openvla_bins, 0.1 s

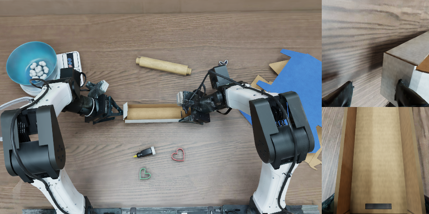R 71 21 935, -74 30 60, -7 -93 37, 55. L -150 26 911, 68 24 69, 72 -34 -60, 39. Camera 900, -1 -36 -93

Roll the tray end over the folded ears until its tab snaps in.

128 128 128 128 128 128 145 130 129 131 128 128 128 116
